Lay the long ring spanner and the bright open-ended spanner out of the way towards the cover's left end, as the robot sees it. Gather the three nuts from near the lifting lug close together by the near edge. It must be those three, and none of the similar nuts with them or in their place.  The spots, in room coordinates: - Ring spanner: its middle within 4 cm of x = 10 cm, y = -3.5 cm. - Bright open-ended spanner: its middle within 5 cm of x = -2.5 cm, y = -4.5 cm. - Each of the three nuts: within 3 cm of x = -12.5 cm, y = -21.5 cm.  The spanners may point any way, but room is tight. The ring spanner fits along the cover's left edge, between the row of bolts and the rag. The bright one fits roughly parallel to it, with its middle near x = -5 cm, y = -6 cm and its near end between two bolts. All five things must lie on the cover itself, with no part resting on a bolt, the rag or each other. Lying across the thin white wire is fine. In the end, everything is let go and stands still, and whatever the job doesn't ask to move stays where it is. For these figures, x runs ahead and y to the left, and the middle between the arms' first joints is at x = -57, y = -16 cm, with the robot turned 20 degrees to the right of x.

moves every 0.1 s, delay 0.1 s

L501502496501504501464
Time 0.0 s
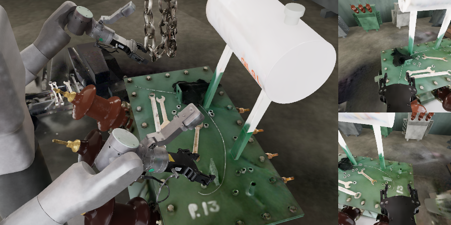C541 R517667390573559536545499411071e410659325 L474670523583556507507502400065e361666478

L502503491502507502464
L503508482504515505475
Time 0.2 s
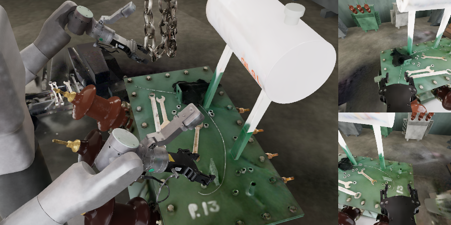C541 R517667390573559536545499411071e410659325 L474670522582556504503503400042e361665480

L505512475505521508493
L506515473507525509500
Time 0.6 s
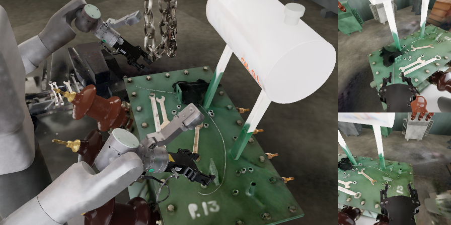C541 R517667390573559536545499411071e410659325 L476676508571567479464509407036e361658496

L507513470508527509500e513470547
L507513470508527509500e519467545
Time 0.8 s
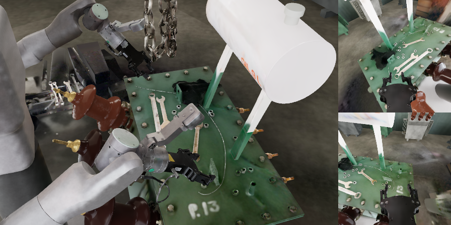C541 R517667390573559536545499411071e410659325 L478678502564571471450510414036e363654502

L505515473509527510500
L507513472508527509500
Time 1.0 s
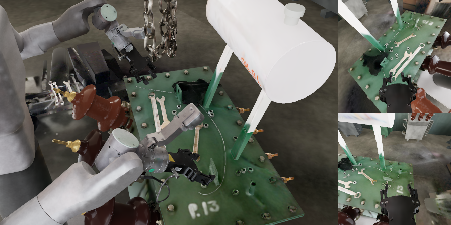C541 R517667390573559536545499411071e410659325 L478682495549578462430511430036e370647510

L509512472507527509500
L509511471507527509500e545471518
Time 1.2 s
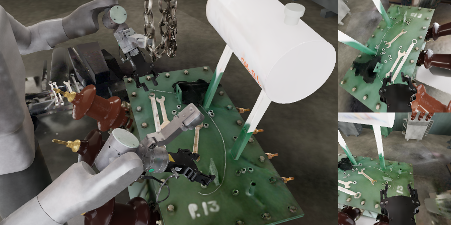C541 R517667390573559536545499411071e410659325 L479684490539582459419509441036e376644513

L510510470507527508500e547461520
L508511477509525508500
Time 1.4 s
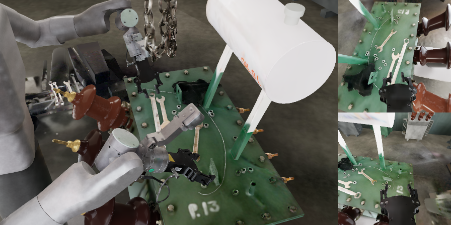C541 R517667390573559536545499411071e410659325 L481687483526585455409506459036e385638516

L508510479508523507500
L507506483506517505500
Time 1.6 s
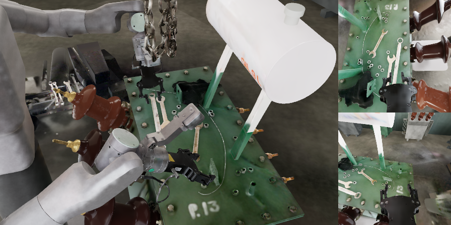C541 R517667390573559536545499411071e410659325 L482689478514589456403502475036e394631518

L505504490504512504500e528476500
L503501496502506502500
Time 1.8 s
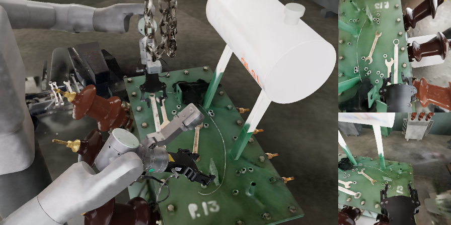C541 R517667390573559536545499411071e410659325 L482690475506590457401500484036e401625518

L503500501
hold
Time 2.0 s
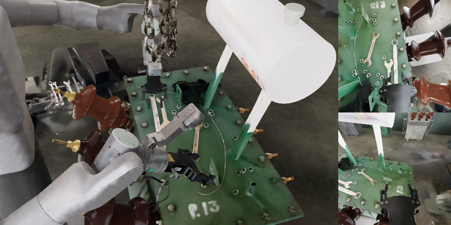C541 R517667390573559536545499411071e410659325 L483690475506591458401500485036e402624518

hold
hold
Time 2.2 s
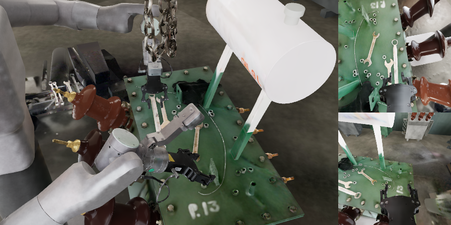C541 R517667390573559536545499411071e410659325 L483690475506591458401500485036e402624518

L501505497
L501510493
L500519489
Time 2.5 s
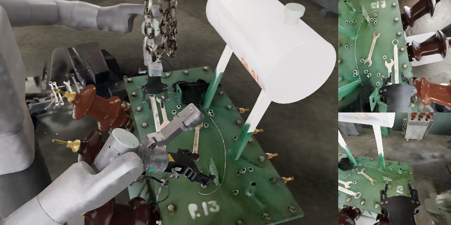C541 R517667390573559536545499411071e410659325 L483691474507591458401501485036e402625517

L500524488e506498498
L499523492e506495499
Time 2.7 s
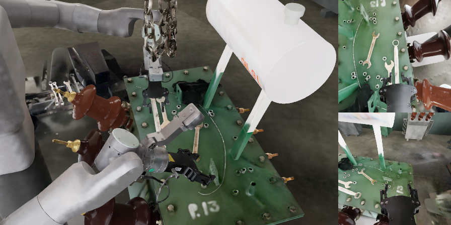C541 R517667390573559536545499411071e410659325 L484696471507590457401500484036e403625516

L499518500
L499512501
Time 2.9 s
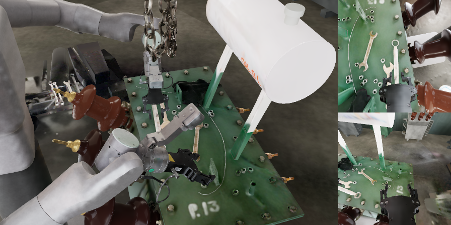C541 R517667390573559536545499411071e410659325 L484700472507591458401500485036e404625516

L499508499
L499505499500500500465e502495501
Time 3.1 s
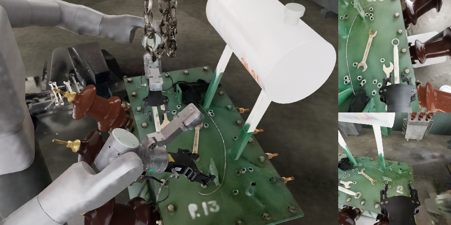C541 R517667390573559536545499411071e410659325 L484701472506591458401500485036e404625516

L499502499500500500465e502494502
L499500502501500500477
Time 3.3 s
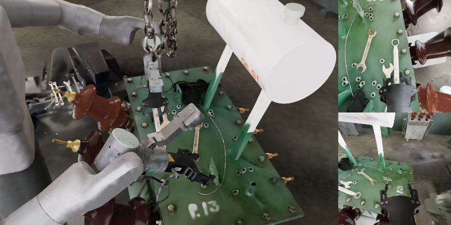C541 R517667390573559536545499411071e410659325 L484702471506591458401500485017e405624516

L500499501500500500484
L500499501500500500484
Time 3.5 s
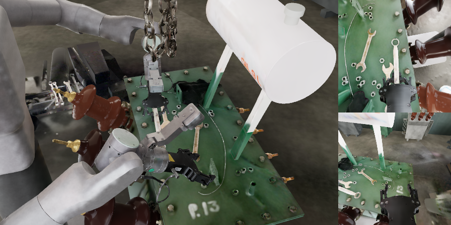C541 R517667390573559536545499411071e410659325 L484702471506591458401500485017e405624516

L500500501500500500484
L500488501
L500477501
L502469500
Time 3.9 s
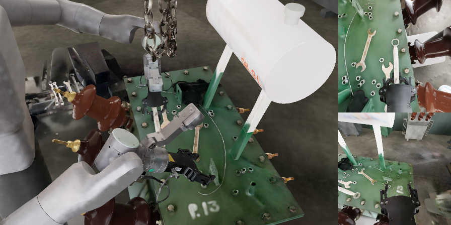C541 R517667390573559536545499411071e410659325 L483699471506591459401499484017e404622517

L502468499
L501480499e501484506
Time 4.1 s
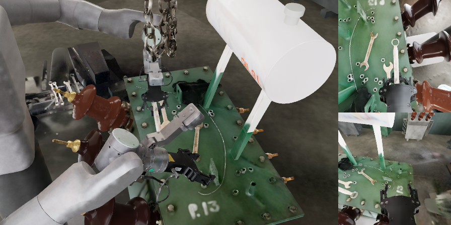C541 R517667390573559536545499411071e410659325 L483693471506591459401499484017e404620518

L501491500e501488504
L500499502
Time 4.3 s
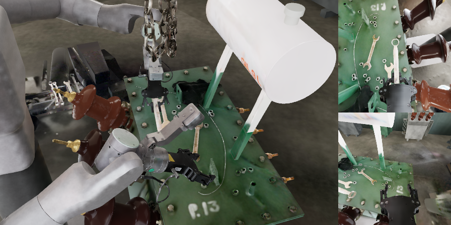C541 R517667390573559536545499411071e410659325 L483691471506591458401500484017e404618519

hold
hold
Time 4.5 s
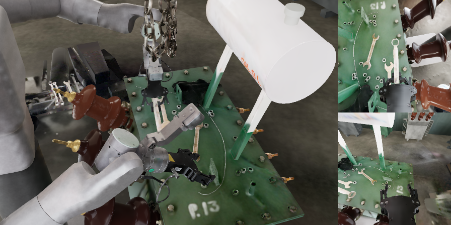C541 R517667390573559536545499411071e410659325 L483691471506591459401500485017e404617519

L501498500
L501498500
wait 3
L498497506500496500490
L497496512500492500490
L493493525500483500490
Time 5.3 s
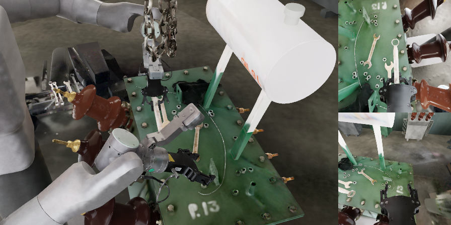C541 R517667390573559536545499411071e410659325 L483690474509591459402500479017e402617521

L490491534500476500490
L488489542500473500490e460489519
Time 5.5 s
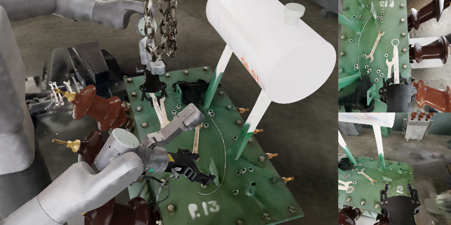C541 R517667390573559536545499411071e410659325 L482688480516591461407500463017e396616524

L487489543500472500490e461490516
L490491546501471500490
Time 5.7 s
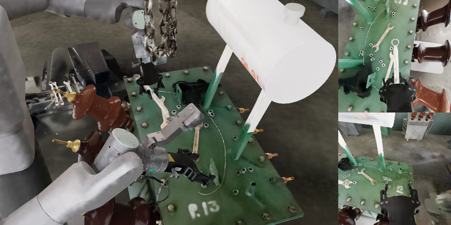C541 R517667390573559536545499411071e410659325 L480686489523591465417500445017e388614527

L492492545500471500490
L496495545500472500490
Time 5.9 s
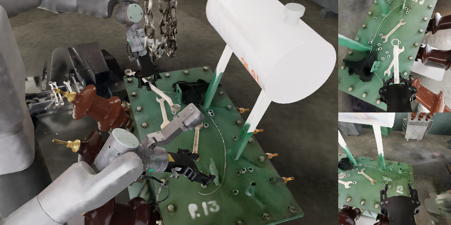C541 R517667390573559536545499411071e410659325 L479684498531590470430500428017e382613528

L498496547500472500490
L503499546500471501490
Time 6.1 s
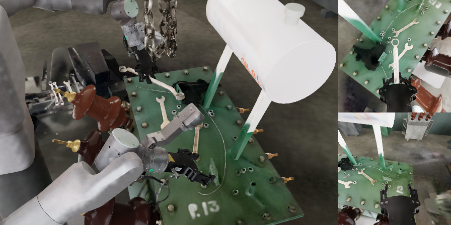C541 R517667390573559536545499411071e410659325 L479683507536590477446500416017e378613529

L506501547501471501490
L512502543500472500490
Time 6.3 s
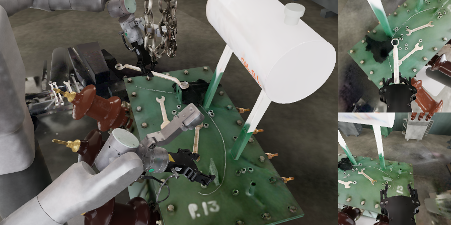C541 R517667390573559536545499411071e410659325 L480683517540591486466500406017e377615529

L515503538499473500490
L521505531499475500490
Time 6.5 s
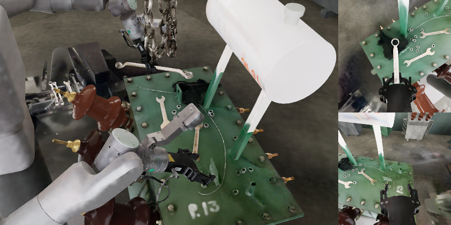C541 R517667390573559536545499411071e410659325 L483683526542591494485500401017e378619527

L525505525500476500490
L526509515499479500490
